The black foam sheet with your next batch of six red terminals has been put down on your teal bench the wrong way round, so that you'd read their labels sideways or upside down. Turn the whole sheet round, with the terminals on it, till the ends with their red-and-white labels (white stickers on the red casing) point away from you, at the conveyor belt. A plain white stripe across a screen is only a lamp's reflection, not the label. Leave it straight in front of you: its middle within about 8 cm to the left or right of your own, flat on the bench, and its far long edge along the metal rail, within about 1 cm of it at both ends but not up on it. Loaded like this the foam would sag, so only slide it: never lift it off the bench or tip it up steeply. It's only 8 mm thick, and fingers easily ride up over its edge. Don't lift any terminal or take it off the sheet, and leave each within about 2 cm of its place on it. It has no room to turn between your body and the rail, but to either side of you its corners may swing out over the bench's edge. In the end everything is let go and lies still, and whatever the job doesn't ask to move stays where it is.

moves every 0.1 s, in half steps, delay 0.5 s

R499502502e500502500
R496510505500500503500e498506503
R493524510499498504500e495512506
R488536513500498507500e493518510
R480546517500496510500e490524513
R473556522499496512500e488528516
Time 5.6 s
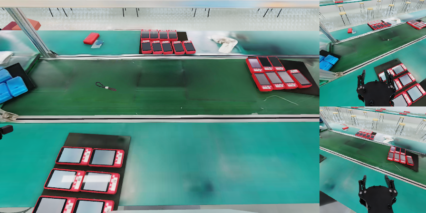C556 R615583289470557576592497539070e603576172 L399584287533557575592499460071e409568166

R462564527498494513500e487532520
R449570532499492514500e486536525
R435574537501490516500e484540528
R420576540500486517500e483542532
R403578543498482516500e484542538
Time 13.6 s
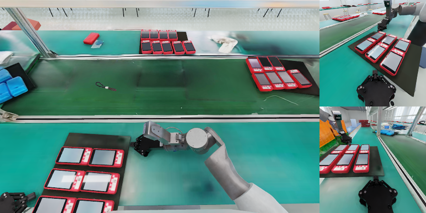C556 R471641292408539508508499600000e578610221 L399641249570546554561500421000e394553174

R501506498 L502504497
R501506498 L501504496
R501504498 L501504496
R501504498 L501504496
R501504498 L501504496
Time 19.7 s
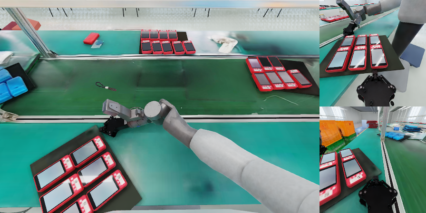C556 R436642308408538490489499599000e556598262 L419642227572546552558500419000e410550159

R488500489e498490513 L514500495
R488500489e498488516 L515500496
R488500489503494500500 L515500496
R488500489 L515498496
R488500489 L515498496
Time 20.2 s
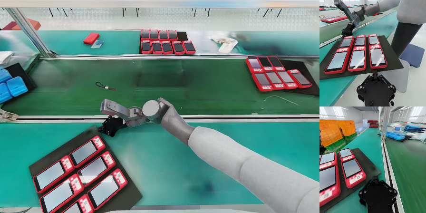C556 R434642308408538489488499599000e555596264 L420642227573545552558500419000e410550159

R490500487 L515500496
R492500487 L512500497
R494500488e498494506 L511498498
R494500488e498494506 L511498498
R494500488 L511498498
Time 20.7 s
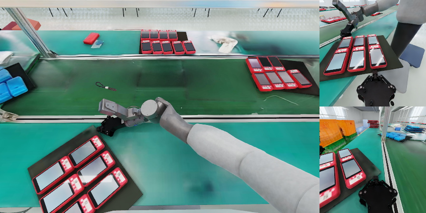C556 R433642308408538489487499599000e554594266 L421642226573545552558500418000e411550159

R496500489 L510498500
R497500488 L510498500
R497500488 L508498499
R496500489 L508498499
R496500489 L508498499
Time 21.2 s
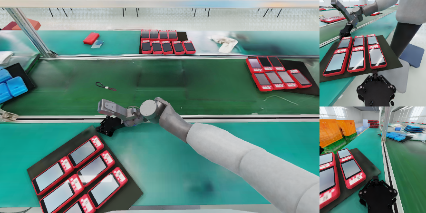C556 R432642308408538489487498599000e554594267 L421642226573545552558500418000e411550159

R496500489 L508498499
R496500489 L508498499
R496500489 L508498499
R496500489 L507498500
R508496489 L514498501
R518492489 L522498504
R520490490 L524498505501502496500
R518480496 L524496505
R517472500 L526498505
R510474503e522492511 L524498505500502497500
R510474503e523490512 L525498504499502494500
R515472504 L526498502
R512474504 L524498501
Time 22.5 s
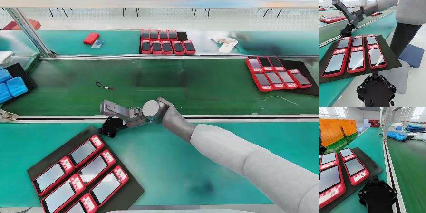C556 R435641306409539487486499599000e558595267 L423642226573545552558500418000e412550158

R510472503 L524498501501500496500
R513468502 L524498501
R511470506 L523498500498502496500
R514472505 L524496501
R515468504 L526496499499502494500
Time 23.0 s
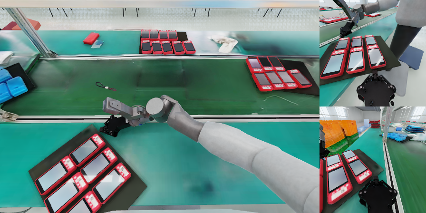C556 R439637305409539487486499599000e564594268 L426642227574544551558498418000e413550158

R515470504 L524496501
R518476503500506503500 L522498501
R525480504499510502500 L525496504501500496500
R520484500499508502500 L523496502
R520484500502508501500 L523498502
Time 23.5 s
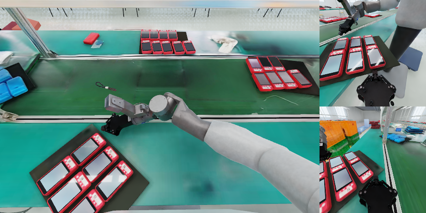C556 R442632305409539487486499599000e569594268 L430642227574543551558496419000e414550157

R523482500502508501500 L523498502
R522484501500506503500 L523496502501502496500
R520484503500508503500 L523496502
R523484502502510501500 L523496502
R520486500502508501500 L522496504501500496500
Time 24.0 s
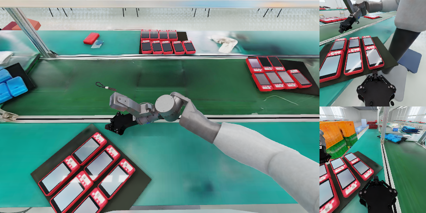C556 R447629305409539492491500600000e575595266 L433642227575542552559495419000e415550156

R520484500500508503500 L522496504
R524484501499510502500 L524496505
R522486501499508502500 L521496506
R520484500502508501500 L521496506
R524482501502510501500 L522496507501502496500
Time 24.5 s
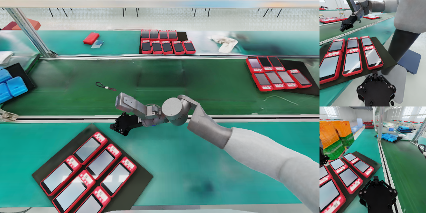C556 R453628305408540498498499600000e582596262 L436642227575541552559494419000e417550156

R520484500500508503500 L521496506
R522486501500508503500 L521496506e514508495
R524484501502510501500 L522496507e516508495
R524484501500508500500 L520496507
R524486501499506502500 L520496507
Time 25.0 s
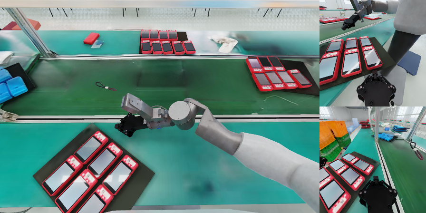C556 R458626304409540505505499600000e587596258 L439642227575540552559493420000e418550155

R528488503500506503500 L522496507
R522490504 L520496507
R520490503502504501500 L520496507500500497500
R525488504 L522496507
R523490502 L522496507
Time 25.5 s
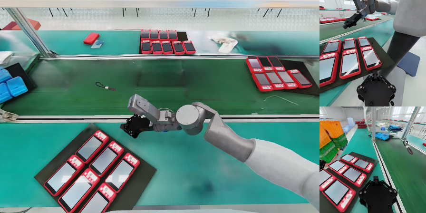C556 R464624304409541511512500599000e593597254 L443642228576540551559492419000e420551154

R523490502502504504500 L521496508
R524490501502504504500 L521496508
R522492501 L520496507
R522490504500504503500 L521494508501500496500
R525488504 L523494510
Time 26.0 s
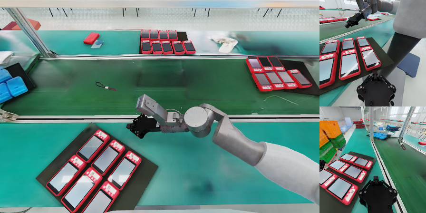C556 R470624304410541514515499599000e598596251 L446642229576540551559491420000e422551153

R522490504 L518496509e519510494
R522490504502504501500 L518496509e521510496
R524488501 L517496510
R522490501 L514494511
R522490504500504503500 L516494512
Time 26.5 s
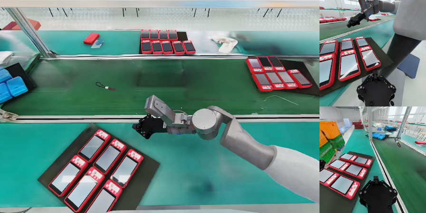C556 R475624304410540516518500598000e602594248 L449642229576540551559490420000e424551153

R526490502 L519494512500500497500
R522490501502504501500 L516494512
R520490503 L516494512
R524490501502504504500 L518494513e518510496
R522492504 L518494513e518510496
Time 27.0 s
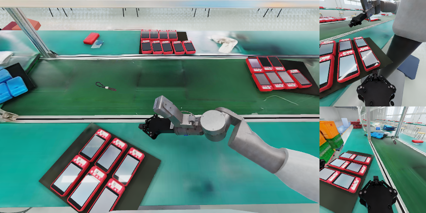C556 R481624304410540518520500598000e607592245 L452642230576539551559490420000e426553152

R523492502 L516496512
R526488502502504501500 L515496514
R522490504 L515494514
R520490500 L515494514
R525488504502504504500 L515494514501498498500
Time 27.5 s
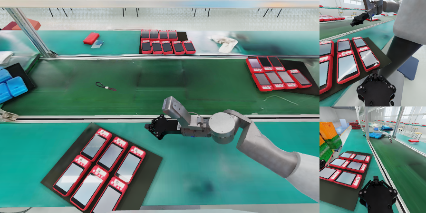C556 R487624304411539521523499597000e611590242 L455642231577540550559488420000e428553152

R526490502 L515494514
R524492501502504501500 L515494514
R523490502 L515494514
R520490503 L515494514
R520490503502504501500 L512494514501500498500
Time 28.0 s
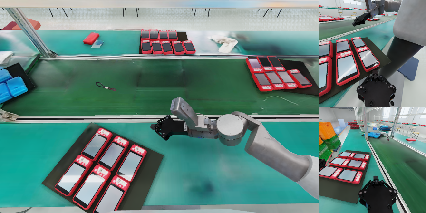C556 R493623304411539523525499597000e615588239 L457642232577540550559488420000e430554151

R519490502e510494483 L512494514
R517490500 L512494514e513512500
R514492501 L512494514e516512499
R513492502500502503500 L509494514
R512490504 L508494513
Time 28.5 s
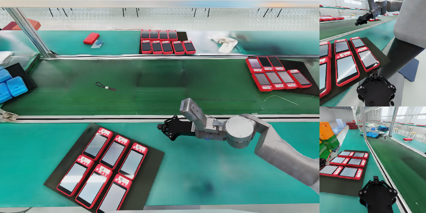C556 R499623304412539526528499596000e619584236 L460642233577540550559487420000e431554151

R512490504 L508494513
R510490503503502502500 L508494513
R509490502 L508494513502498497500
R509490502 L508494513
R505490504 L506494512
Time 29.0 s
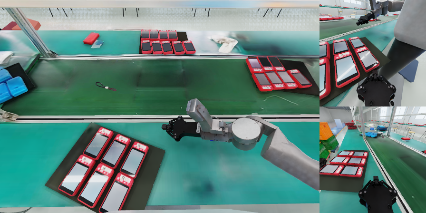C556 R503623303412539527529500596000e621582233 L461642233577540550559487420000e433555151

R505490504 L504496511
R504490501502502501500 L504494511
R506490502 L506494512
R504490501 L506494512
R506490505 L506494512
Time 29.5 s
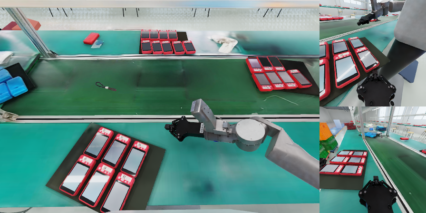C556 R505623304412539528530499595000e623581232 L463642234577540550559486420000e433555151

R505490504 L506494512
R505490504 L506494512
R506490502 L506494512
R506490502502502501500 L504494511
R506492502 L506494512
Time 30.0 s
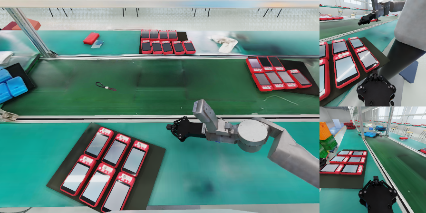C556 R507623303413539529531499595000e624580231 L463642234577539550559486420000e434555151

R503490502 L506494512
R502490504 L504494511
R500490503 L503494512
R500490503 L502494511
R499490504 L502494511
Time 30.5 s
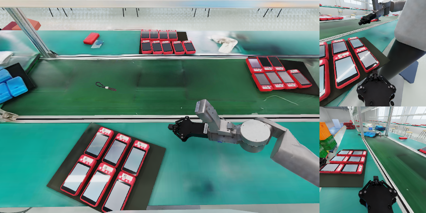C556 R509623303413539529532499595000e624578230 L464642234577539550559486420000e434556151

R498490503 L502494511
R499492502 L502494511
R499494502 L502494511
L502494511
L502494511
L502494511
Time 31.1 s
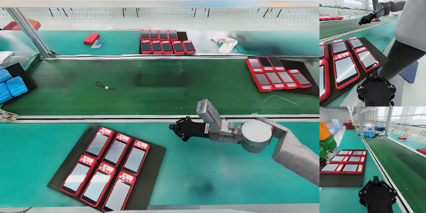C556 R509623304413539530532499595000e625578230 L464642234577539550559486420000e434556151

L502494511
L502494511
L502494511
L502494511
R513500500499502502500 L508494513
R523500500 L512494514
R526504499500504500500 L512494514
R526504499 L515494514
R530504497498504499500 L515494514
R524504498 L513494512
R522504497501504498500 L513494512
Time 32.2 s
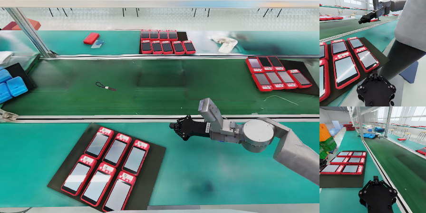C556 R510621304412537530533499595000e626577230 L464642235577539550559486420000e434556151

R526502499 L515494514
R524504498 L513494512
R526504499498504499500 L513494512501500498500
R530504500 L513494512
R524504498 L513494512
